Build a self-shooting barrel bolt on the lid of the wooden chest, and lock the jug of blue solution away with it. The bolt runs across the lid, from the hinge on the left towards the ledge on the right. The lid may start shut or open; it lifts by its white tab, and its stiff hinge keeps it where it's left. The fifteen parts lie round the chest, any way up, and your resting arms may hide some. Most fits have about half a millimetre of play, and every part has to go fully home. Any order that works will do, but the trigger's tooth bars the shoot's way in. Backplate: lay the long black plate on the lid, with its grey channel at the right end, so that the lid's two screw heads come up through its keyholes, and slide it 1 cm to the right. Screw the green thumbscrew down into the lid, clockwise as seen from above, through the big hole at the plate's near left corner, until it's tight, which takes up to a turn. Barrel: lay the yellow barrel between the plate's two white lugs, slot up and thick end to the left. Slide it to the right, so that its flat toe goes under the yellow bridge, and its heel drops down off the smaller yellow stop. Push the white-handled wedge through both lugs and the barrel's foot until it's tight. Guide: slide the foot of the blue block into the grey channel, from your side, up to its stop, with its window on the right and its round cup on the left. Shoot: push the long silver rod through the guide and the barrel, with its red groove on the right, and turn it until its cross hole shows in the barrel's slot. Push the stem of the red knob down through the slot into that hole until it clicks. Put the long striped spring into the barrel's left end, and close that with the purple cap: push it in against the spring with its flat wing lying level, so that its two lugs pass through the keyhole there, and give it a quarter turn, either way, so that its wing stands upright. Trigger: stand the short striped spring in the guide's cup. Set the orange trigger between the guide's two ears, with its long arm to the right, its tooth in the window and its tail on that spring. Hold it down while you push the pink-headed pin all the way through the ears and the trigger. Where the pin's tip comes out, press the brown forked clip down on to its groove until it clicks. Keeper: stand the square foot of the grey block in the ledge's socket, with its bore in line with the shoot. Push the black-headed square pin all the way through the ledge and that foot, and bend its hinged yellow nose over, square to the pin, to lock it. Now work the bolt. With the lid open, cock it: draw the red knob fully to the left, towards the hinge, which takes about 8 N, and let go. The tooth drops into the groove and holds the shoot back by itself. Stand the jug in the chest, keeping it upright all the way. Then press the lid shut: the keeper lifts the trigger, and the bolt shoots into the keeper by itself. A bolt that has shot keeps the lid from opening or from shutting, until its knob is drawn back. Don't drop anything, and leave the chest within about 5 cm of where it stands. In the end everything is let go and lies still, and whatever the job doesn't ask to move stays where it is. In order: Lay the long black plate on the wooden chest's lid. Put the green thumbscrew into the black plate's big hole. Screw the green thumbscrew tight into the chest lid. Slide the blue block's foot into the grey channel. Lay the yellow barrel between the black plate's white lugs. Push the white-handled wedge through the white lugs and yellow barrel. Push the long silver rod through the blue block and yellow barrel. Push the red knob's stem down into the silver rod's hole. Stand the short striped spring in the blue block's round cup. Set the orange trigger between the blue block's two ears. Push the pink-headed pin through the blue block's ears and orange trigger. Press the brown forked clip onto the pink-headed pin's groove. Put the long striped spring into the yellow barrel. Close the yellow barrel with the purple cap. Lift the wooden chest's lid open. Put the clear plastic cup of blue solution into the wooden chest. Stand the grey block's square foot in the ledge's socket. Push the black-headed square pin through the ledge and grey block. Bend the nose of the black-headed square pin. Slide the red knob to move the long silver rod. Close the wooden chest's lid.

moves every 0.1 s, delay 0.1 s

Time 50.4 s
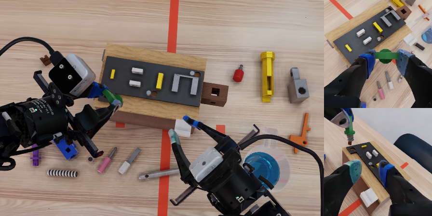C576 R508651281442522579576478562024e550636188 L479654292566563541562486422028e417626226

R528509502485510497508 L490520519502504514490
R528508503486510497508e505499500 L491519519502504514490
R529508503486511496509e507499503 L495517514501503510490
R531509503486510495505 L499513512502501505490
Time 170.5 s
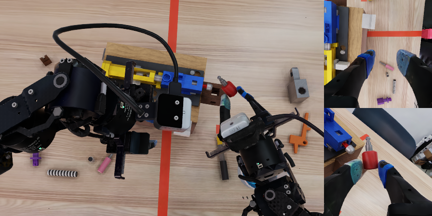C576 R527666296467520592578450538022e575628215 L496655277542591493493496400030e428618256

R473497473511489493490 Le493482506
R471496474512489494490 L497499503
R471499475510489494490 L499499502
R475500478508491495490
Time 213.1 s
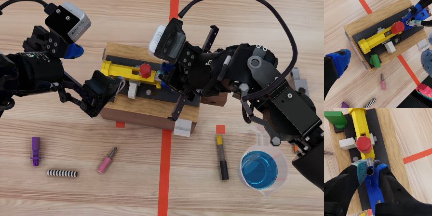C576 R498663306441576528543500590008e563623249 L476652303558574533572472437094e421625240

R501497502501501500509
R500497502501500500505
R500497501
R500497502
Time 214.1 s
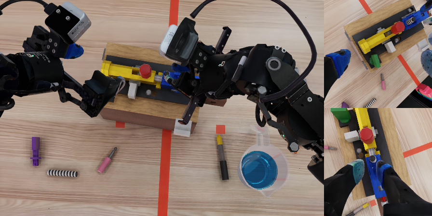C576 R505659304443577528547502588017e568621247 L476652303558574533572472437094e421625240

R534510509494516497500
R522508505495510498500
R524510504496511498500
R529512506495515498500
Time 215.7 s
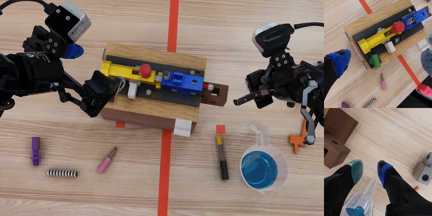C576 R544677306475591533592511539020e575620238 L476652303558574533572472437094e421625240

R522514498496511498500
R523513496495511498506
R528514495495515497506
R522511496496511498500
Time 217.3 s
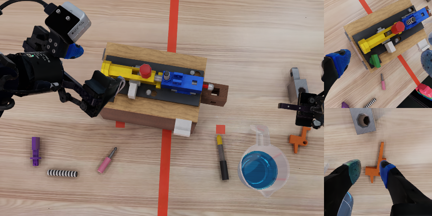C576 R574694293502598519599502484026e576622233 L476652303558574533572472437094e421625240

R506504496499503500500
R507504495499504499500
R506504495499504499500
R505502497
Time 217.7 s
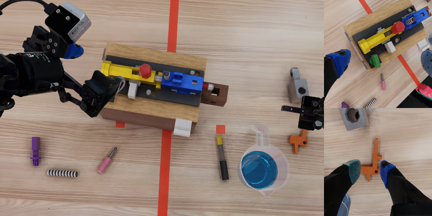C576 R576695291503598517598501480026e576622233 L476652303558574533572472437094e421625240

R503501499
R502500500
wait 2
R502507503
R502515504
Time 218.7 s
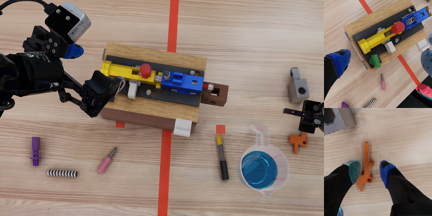C576 R579704291504599517597500477026e572625236 L476652303558574533572472437094e421625240

R494510505
R494503504
R495500504
R496500504501498500474
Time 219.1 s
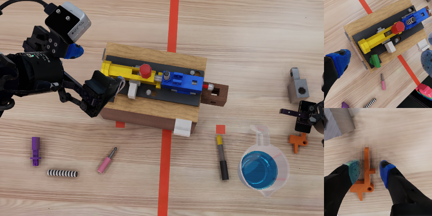C576 R578707292504599517597500477026e570626238 L476652303558574533572472437094e421625240

R495500503501498500474
R496500502500499500488
R497500502500499500495
R496500502500499501495
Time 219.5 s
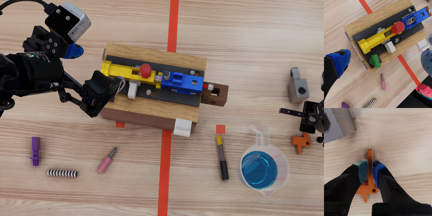C576 R578707292504598517598500478006e569626238 L476652303558574533572472437094e421625240

R497500501500500501495
R499493500
R499485499
R502480499
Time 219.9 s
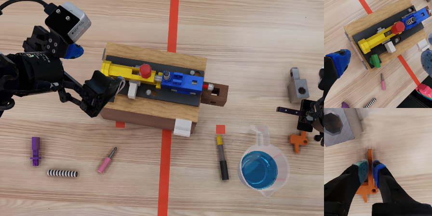C576 R575704294502598518598501480006e570626238 L476652303558574533572472437094e421625240

R507481496
R507488497
R506496498
R504500497
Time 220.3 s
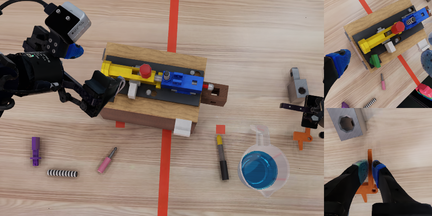C576 R576699293503598518598501480005e573624236 L476652303558574533572472437094e421625240

R503500497
R503500497
R503500498
R503500499
hold
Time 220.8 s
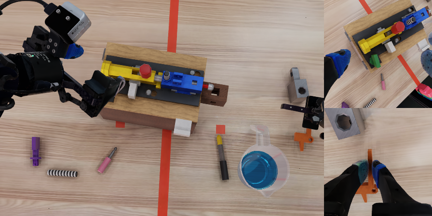C576 R577699293503598518598501479005e574623235 L476652303558574533572472437094e421625239

hold
R496485503501502503495 L506502490497501499494
R491472506503503506495 L511504479494502498494
R491464510505503507495 L514505473493503497500
R496474506503502505495 L510505481495502498500
R492476504503501505495 L507504484495502499482
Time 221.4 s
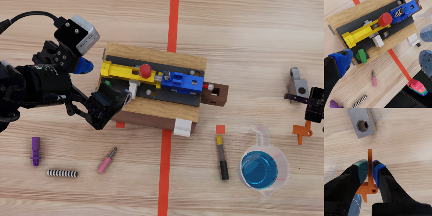C576 R573688295495598521596510475005e577621233 L480653296561575526570466437089e421626238

R484472504504502507495 L508503483495502499482
R480468505505502508495 L510503482495502499490
R489481502503501504495e500504493 L506503488496501500500
R484487501504501505495e496510491 L506503488496502499482
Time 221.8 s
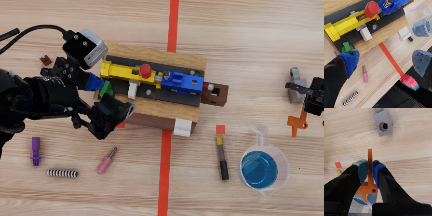C576 R568679297488596526594520473005e580619230 L482654291562576522569462438071e421627236

R470489500506502509495 L508503484496502498482
R459488499506501511495 L510504481495502499490
R460494497507502511495 L510504480494502499481
R459499496508503511495e486523483 L511503480494503498483
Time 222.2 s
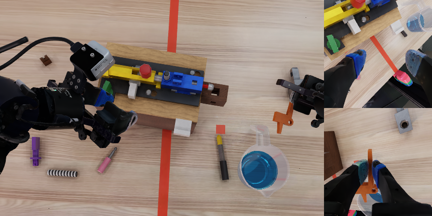C576 R556673297478590537590533471005e578623225 L485655284563576515567456440046e421628235

R461503492507503510495e481527481 L511504480495503498491e504507494
R459502488507503512495 L513504476493503498490e505508493
R460501485508503513495 L516504472492503497491
R466500486507502511495 L514503475493503497495
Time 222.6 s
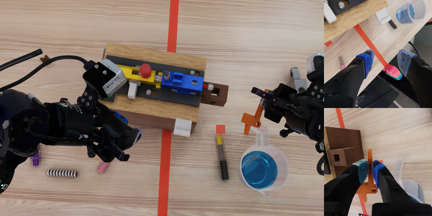C576 R542672295468581549583549472005e572631218 L490657275566575506563449441029e422629233

R467499484506502510495e476519472 L508503485496502499500
R465495484508503511495e471520469 L503501494
R464495483507503512495 L501500498
R464496483506503512495 L501500498
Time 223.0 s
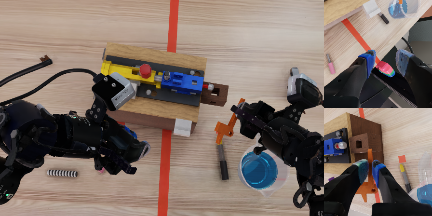C576 R530671289460571557574562475005e564636208 L492657272567574503562447442029e423630232

R465493485506504512495 L501500498
R464494484505503511495 L501500498
R474496489504502508495e477505482
R477495490503501507495e479504485
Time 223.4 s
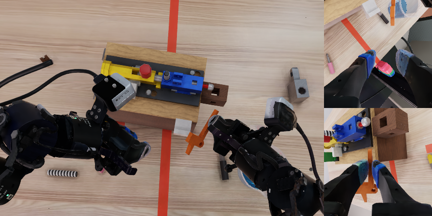C576 R518669284454561564565572478005e557638199 L492657271567574502562447442029e423630232

R479493493503502507495
R481492494503502507495
R484494495503501506495
R487494496502501504495
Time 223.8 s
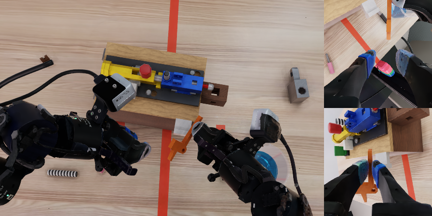C576 R512667282451555568559578479005e552639195 L492657271567574502561446442029e423630232

R489495497502501503495
R490495498502501503495
R490497498502501503495
R490495498502501503495
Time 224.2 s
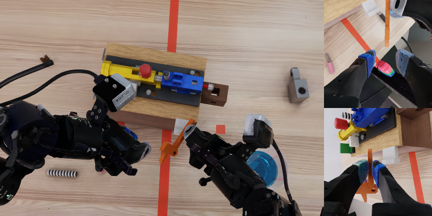C576 R509666281450552569557580480005e550638193 L492657271567574502561446442029e423630232

R490496497502500503495
R493496499
R496498500
R498498501
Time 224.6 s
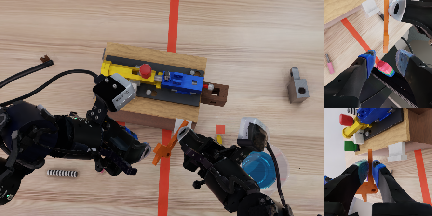C576 R507665280449550570555581481005e548638192 L492657271567574502561446442029e423630232

R498498501
R498498501
R498498501
hold
hold
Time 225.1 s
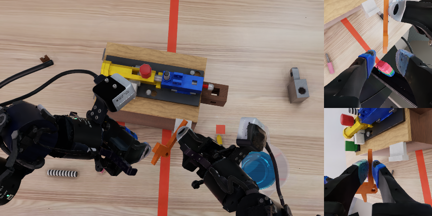C576 R507665280449550570555582481005e548638192 L492657271567574502561446442029e423631232

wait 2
L504506501499500499495
L508511502499499499495
L506509502
L506507501
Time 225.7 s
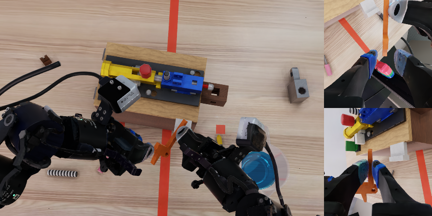C576 R506665280449550570554582482005e548638192 L494659271567574501561445443024e424632232

L506508502
L507508501499500500500
L504505500
L503504501
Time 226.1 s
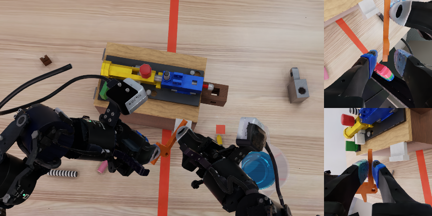C576 R506665280449550570554582482005e548638192 L497662271567574500561444444024e426633232

L504505503
L505506502
L505505502
L504504502
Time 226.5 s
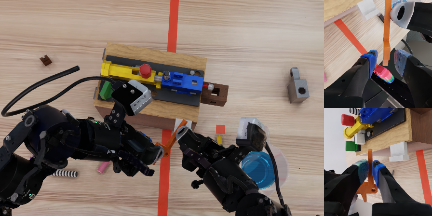C576 R506665280449550570554582482005e548638192 L498664271567574500561445444024e427634232

L502502502501500500476
L501500502501500500476
L500500502501500500489
L500500502501500500493
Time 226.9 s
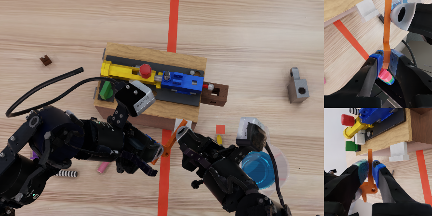C576 R506665280449550570555582482005e548638192 L499665271567574500561445444008e428634232

L500500502501500500493
L500500502501500500493
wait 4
R500501499499500500514
R500500500500500500511
R500500500500500500507
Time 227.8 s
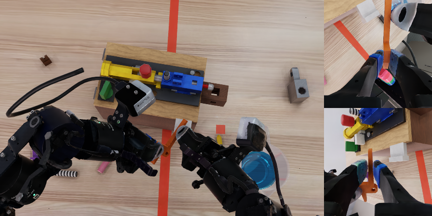C576 R507665280449550571555582482015e548638192 L499665271567574501561445443008e428634232

hold
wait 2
R505496494
R509493490
R510495488
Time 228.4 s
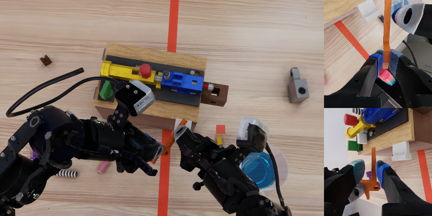C576 R507663279449549571554582482016e548637191 L499665271567574501561445443008e428634232

R507499492
R509496489
R513491484
R509495488
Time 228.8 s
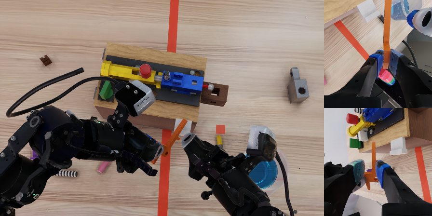C576 R511660275449548571554582482016e550635187 L499665271567574501561445443008e428634232

R504501494
R501501498
R502501498
R502501498
R501501499
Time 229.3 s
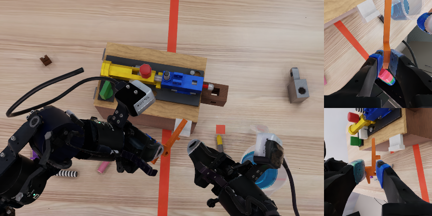C576 R512660273449550571554582481016e552633185 L499665271567574501561445443008e428634232

hold
hold
R512502502500497493500
R523504504500494486500
R530505508500493481500 L501499506503506503493
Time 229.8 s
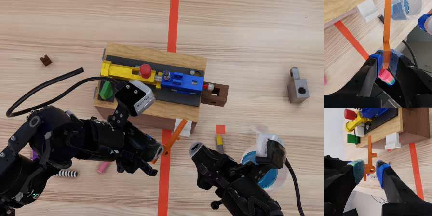C576 R515661273450555567561577483016e555632186 L499665271567574501561445443008e428634234

R530504508500492481500 L502498512506513506493
R529502509501492481510 L505494519509515507493
R530503508501492481510 L506491521509514507493
R530503508500492482512 L507491520509514507493e507486533
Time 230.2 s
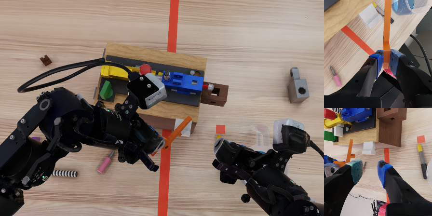C576 R526663275458567561580559491024e565630192 L500665276560580495554456428008e431633241

R531503508500492481507 L507491520510514507493e505482533
R530503508500492481511 L504491521510515507493
R529503507499492482508 L505490521509514507493
R529502507499492482511 L505492519509514508493
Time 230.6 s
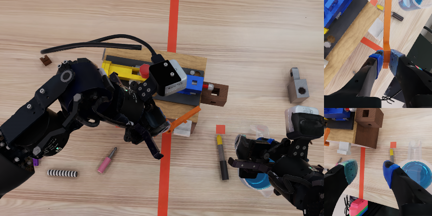C576 R537664276469578555593538500038e574626198 L501663282550586493541469414008e435627252

R531501508500493481507 L506492518509515508493e509477527
R530501508500493481508 L505491518508514508493e508474527
R530501507499492482505 L504489520510514509493
R530501507499492482500 L506487519510514508493
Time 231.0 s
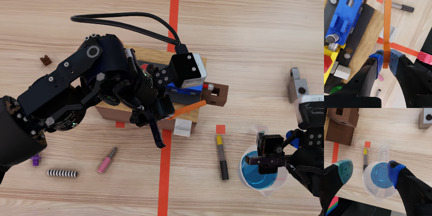C576 R549665278483585551599514510049e580621203 L503661289538592494525484405008e439620261

R531500507499493481500 L508488516509515507493
R519500504499496489500 L507489517509514508493e514474519
R508499503500499496500 L507490517508514508493e514471519
R502500502 L505489518508514509493
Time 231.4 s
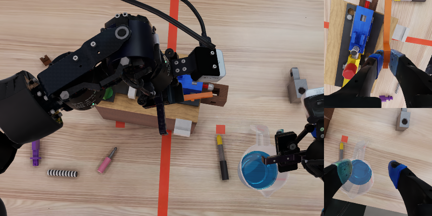C576 R556665280494587548599498516049e583617206 L504658294526597497505496400008e445614267

L505490518508512509493
L505495510505508506493
L503497508504507506493
L501499509505508508493
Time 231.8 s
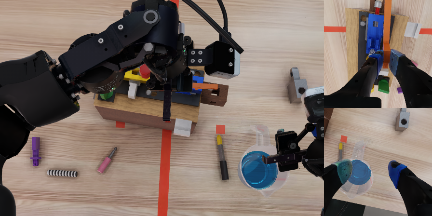C576 R556665280494587548599497516049e583617206 L506656298518598501492502400008e451608271

L502498509505507508493e513487506
L503501505503505505493e509490504
L502503505502503503493
L502505503501503502493
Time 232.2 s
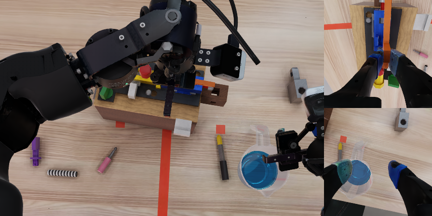C576 R557665280495587548599497516049e583617206 L506657301510599504484506401008e455606272

L501505502501502502493
L501503500
L501502499
hold
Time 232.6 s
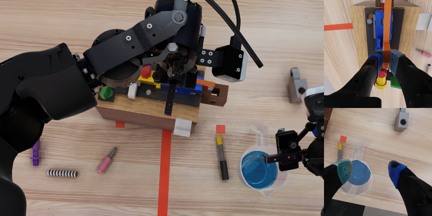C576 R557665280495587548599497516049e583617206 L507658302508600506483507402008e456606272

hold
L501502500
L501504500
L501504500500499501493
L500505499
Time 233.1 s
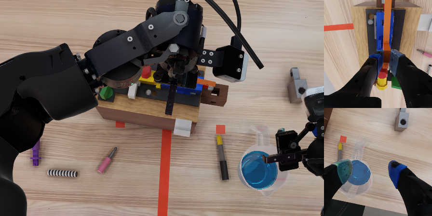C576 R557665280495587548599497516049e583617206 L507658302508600506483507402008e456606272

L500505499
L500505500
L500504501
L501505501
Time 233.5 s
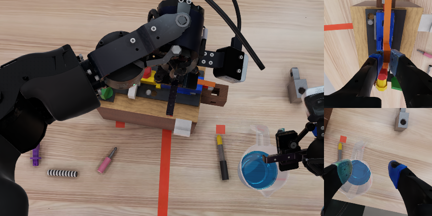C576 R557665280495587548599497516049e583617206 L507659302507600506483507402008e457606272

L500500500
L500500500
hold
hold
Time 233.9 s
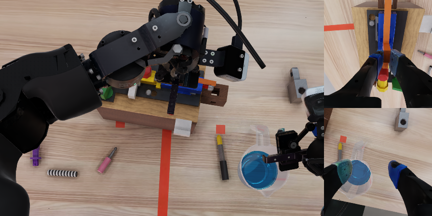C576 R557665280495587548599497516049e583617206 L507660303507600506483508402008e457606272

hold
hold
L499496499501501500493
L498492497
L498494498
